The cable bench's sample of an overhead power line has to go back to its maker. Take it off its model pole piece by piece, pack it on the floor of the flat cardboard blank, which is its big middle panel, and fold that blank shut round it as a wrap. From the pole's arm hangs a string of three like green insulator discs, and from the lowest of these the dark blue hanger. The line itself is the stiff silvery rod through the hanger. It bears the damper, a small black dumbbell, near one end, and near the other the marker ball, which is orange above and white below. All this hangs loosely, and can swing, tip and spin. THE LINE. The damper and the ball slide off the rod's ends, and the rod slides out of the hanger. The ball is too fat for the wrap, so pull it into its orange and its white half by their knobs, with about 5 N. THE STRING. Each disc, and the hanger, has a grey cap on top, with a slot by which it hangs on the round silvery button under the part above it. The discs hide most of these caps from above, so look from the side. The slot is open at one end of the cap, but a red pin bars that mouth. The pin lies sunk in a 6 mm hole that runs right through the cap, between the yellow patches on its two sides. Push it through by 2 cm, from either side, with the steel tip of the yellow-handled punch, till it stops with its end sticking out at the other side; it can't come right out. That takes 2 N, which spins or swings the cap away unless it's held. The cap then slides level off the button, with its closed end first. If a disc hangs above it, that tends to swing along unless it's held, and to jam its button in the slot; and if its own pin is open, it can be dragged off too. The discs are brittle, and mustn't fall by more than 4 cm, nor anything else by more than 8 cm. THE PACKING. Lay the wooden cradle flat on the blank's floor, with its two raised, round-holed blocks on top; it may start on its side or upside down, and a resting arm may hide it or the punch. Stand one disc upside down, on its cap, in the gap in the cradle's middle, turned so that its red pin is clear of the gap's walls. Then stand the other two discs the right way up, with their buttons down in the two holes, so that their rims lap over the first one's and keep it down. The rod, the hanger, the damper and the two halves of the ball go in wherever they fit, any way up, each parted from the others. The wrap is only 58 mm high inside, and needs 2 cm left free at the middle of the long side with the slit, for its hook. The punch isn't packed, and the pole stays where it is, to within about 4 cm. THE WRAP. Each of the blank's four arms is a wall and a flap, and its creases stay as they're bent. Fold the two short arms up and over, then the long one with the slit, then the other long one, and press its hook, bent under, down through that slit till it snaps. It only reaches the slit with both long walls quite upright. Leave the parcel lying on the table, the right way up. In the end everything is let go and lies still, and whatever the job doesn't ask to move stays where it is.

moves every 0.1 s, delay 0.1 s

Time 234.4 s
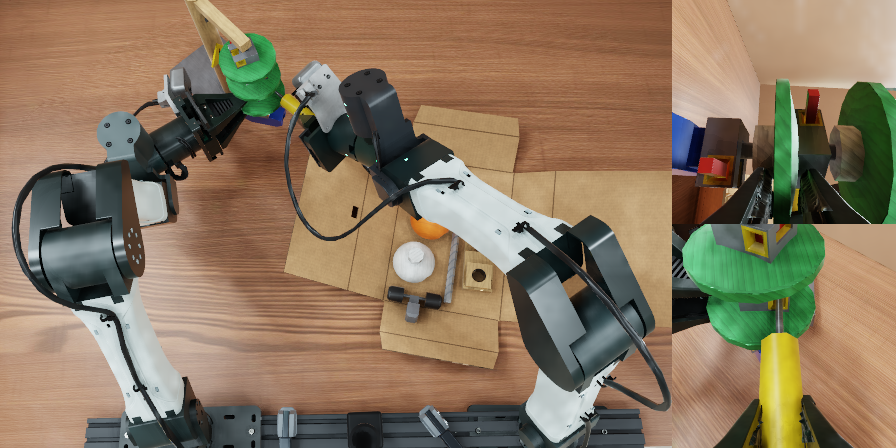C571 R477686358437552558568499574020 L459688365585501553500400501011

R538500469 L496500504500497500491
R532501472 L495500506500496500491
R533501472 L495500506500496500491
R537501471 L495500506500496500491
